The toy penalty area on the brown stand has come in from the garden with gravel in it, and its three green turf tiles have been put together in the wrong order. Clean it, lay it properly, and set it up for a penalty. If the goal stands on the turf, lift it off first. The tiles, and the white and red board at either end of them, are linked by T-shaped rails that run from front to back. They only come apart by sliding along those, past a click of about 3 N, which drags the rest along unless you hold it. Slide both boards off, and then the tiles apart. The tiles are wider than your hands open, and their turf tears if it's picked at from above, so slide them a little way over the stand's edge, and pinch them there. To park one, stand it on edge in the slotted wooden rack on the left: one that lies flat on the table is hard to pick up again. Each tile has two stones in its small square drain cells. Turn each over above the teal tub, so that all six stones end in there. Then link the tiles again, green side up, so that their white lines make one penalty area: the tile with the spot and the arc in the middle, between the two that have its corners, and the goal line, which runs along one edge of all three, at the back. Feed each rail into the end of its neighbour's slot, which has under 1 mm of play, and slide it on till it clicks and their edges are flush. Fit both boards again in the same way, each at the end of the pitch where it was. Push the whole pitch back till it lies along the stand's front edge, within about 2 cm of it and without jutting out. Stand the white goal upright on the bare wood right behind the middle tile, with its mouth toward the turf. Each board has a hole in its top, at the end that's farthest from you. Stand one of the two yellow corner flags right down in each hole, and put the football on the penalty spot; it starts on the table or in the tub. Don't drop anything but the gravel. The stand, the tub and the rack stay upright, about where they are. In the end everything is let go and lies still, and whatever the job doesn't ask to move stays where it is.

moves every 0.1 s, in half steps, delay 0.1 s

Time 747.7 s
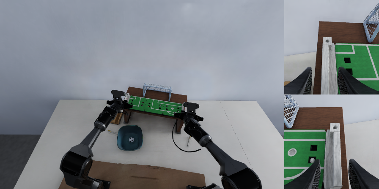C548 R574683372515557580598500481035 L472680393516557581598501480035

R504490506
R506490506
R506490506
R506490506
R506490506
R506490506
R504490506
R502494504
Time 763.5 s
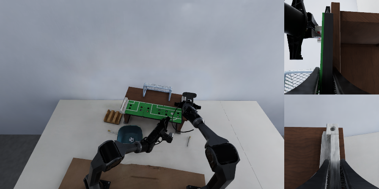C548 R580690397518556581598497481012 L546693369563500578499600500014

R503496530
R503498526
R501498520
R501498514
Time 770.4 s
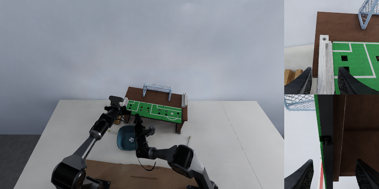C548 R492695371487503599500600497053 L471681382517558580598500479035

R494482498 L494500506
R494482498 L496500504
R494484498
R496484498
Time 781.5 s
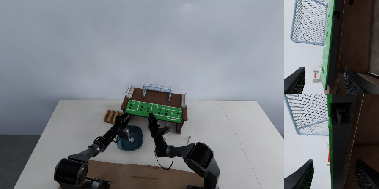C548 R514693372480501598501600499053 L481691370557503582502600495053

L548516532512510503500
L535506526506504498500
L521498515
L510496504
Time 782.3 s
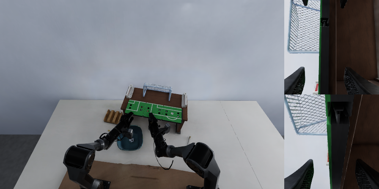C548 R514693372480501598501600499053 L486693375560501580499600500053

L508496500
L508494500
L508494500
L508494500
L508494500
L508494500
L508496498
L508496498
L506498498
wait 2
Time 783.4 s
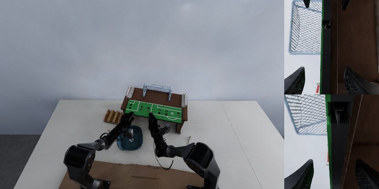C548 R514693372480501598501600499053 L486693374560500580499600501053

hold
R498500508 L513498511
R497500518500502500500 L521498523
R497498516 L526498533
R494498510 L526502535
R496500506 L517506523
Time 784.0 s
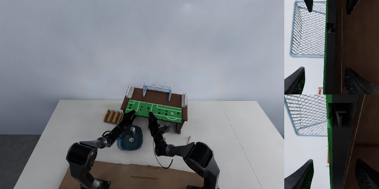C548 R514693373480501598501600499053 L491692379561498579501600502053

R498502504 L509508512
R498502504500502500460 L502508504
R498500504500502502460 L500508502
R498500504500502502461 L498508502
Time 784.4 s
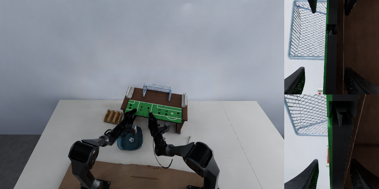C548 R514693373480501598502600499017 L492692380561498579501600502053

R498500504500502502480 L498508502
R498500504500502502487 L498508502
R498500504500500502487 L498508502
R498500502500500502487 L500506502
L500506502498498502460
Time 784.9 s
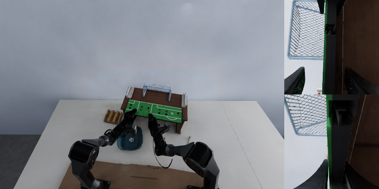C548 R514693373480501598501600499014 L492692380561499580501600501053

L500504502498498502460
L500502500498498502461
L500502500500500502481
L500500500500500500488
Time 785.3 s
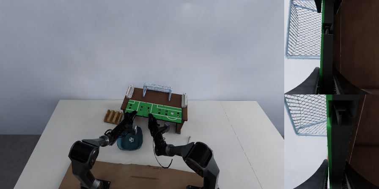C548 R514693373480501598501600499014 L492693380560500580500600500014

L500500500500500500487
L500500500500500500488
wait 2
R500498504 L497500486
R502498504 L493498474500504502490
R502498504 L490500452
R504498504 L487500433
R504498504 L486500421
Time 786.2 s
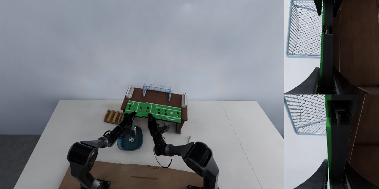C548 R513693374480501598501600499014 L490693376560500580500600500014

R506498504 L486500417
R508498504 L486498415
R508498504 L488498414
R510498504 L493498438
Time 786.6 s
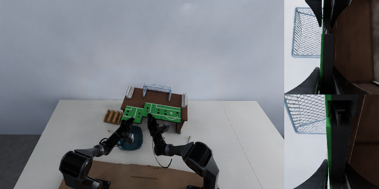C548 R513693374479501598501600499014 L487693363560501580500600500014

R510498504 L494498448
R510498504 L494496452
R508498504 L494496450
R508498504 L494496464
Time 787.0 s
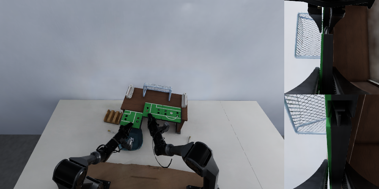C548 R513693374479501598501600499014 L486693355561501579499600499014

R508498502 L495494470
R508498502 L495492474
R508498502 L495490476
R508498502 L493490478
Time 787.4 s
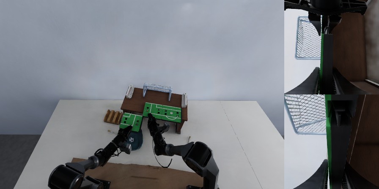C548 R513693374479501598501600499014 L485693351561502579499600499014

R508498502 L493490478
R508498502 L493490478
R506498502 L495490480
R506498502 L495490486
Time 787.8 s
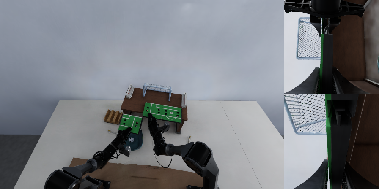C548 R513693374480501598501600499014 L484693348561501579499600499014

R504498500 L498492492
L498492496
L498492496
L498492496
L498490496
L498492496
L498492496
L498492496
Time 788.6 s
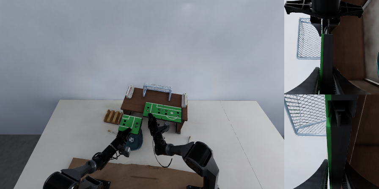C548 R514693374480501598501600499014 L484693348561502579499600499014

L498492496
L498490496
L498490496
L498492496
L498492496
L498492496
L498490496
L498490496
L498492496
L498492496
L498492496
L498490496
L498492496
L498492496
L498490496
L498490496
L486502501477492475490
L472514503452482454490
L464524504433476437490
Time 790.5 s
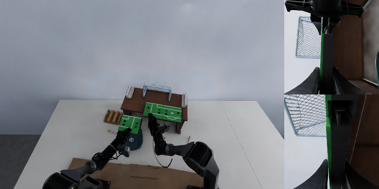C548 R514693374480501598501600499014 L483694348559504581508599489014

L462530500425472432490
L464530494426472427490
L468530492426470423490
L476522491430470413490
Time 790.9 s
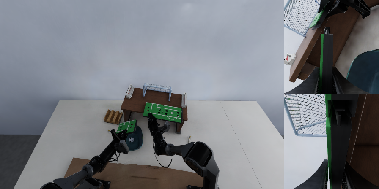C548 R514693374480501598501600499014 L477701347549520585546577456014

L482516491431468405490
L492502496433468389490
L496494500434466379490
L502488504436464373490
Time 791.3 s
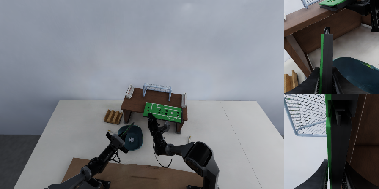C548 R514693374480501598501600499014 L476704345545529585584517449014

L504484506438464371490
L504484508438464371490
L504484510438462369490
L506482510438462369490
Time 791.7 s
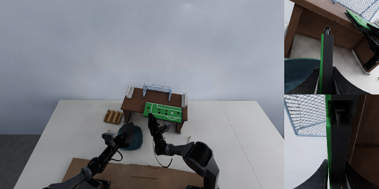C548 R514693374480501598501600499014 L477704345545530584574435484014

L506480510438462369490
L504480510462476410490
L504482508484488451490
L502482502521508523490
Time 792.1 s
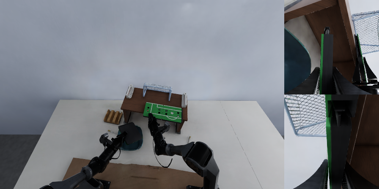C548 R514693374480501598501600499014 L478703345545529584537408512014

L498482498550524576490
L496482496567532611490
L496482492572536623490
L493488488572536627490
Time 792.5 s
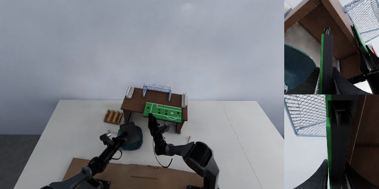C548 R514693374480501598501600499014 L478702345546528585575438480014

L491492488572536627490
L493494488572536629490
L493492488572536629490
L493492488572536629490
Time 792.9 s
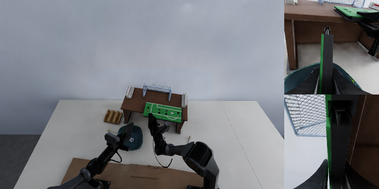C548 R514693374480501598501600499014 L476703343545528585586513450014

L491494488570536625490
L490480500574530617490
L490466510577528608490
L495434526584526588490
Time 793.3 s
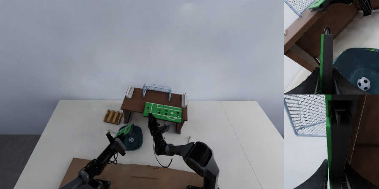C548 R514693374480501598501600499014 L473702344544526586544577454014

L502406536587526570490
L520406539579534552490
L532418539568538541490
L535446556547532526490
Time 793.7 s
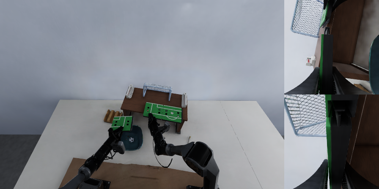C548 R514693374480501598501600499014 L473690352553507585507599488014

L534468574531524517490
L529474599518512507490
L525480613512506501490
L521490603508502500490
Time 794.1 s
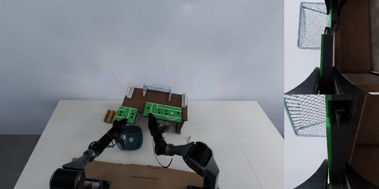C548 R514693374480501598501600499014 L478688370560503580498600497014

L518494589508502498490
L515502559508502496490
L510506538508502496490
L509508522508502496490
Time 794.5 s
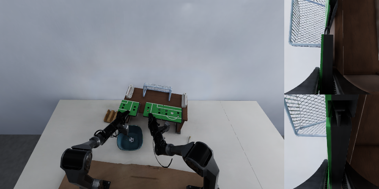C548 R514693374480501598501600499014 L480692380561503579498600498014

L507508516508500498490
L504504510
L502500504
hold
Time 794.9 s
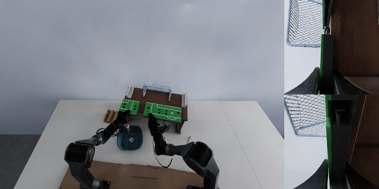C548 R514693374480501598501600499014 L481693381561500579499600500014

hold
hold
R500500500500498500540 L500498502500500498540
R500500500500498500540 L500498502500500498540
R500502500500500500532 L500498500500500498532
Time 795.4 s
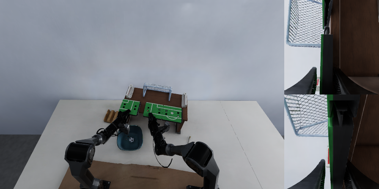C548 R514692374480501598500600499041 L481693382561500579499600500042

R498506500500500498512 L500498500500500498512
R498506500
R498506500
R498508500
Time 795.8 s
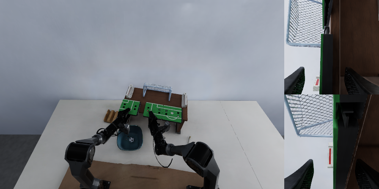C548 R514692374481501598501600499053 L481693382561500580499600500054

R498506500
R523508483498498500500 L527498485500506500500
R546510464496496498500 L553498469500510500500
R556508457 L560500461500512500500
R562504463496496500500 L566502461500512500500
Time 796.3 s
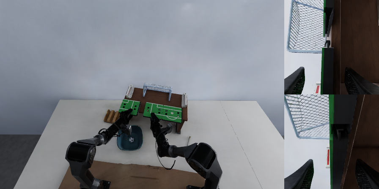C548 R520693370480503598502600498053 L488693379565500576500600500054

R569502469496496500500 L570502463500512500500
R567502475496496500500 L567500469500510502500
R565504485496494500500 L571502477500512502500
R564504493498494500500 L575506484498512502500
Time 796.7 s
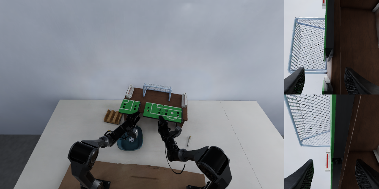C548 R532692366480504598502600496053 L500692373570498571501600501054

R556506497498494500500 L572506491498510502500
R548508500498494502500 L564506497498508504500
R538506502 L552506502498508504500
R530504505 L544506506498506504500
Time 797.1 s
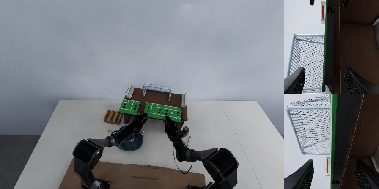C548 R542693366478505598502600496053 L511692372575498567501600501054

R522504503 L534506504
R510504500 L528506505498504502500
R502504498 L524506505
L520506503498504502500
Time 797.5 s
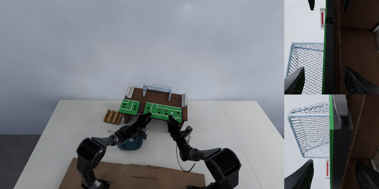C548 R545693367478505597502600496053 L517692373576498565501600501054

L518506503
L518506503
L520506501498504504500
L516506501
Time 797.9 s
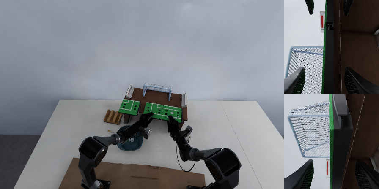C548 R545693366477505597502600496053 L520692373577498563501600501054

L508506502
L506506500
L504506500
L502506500
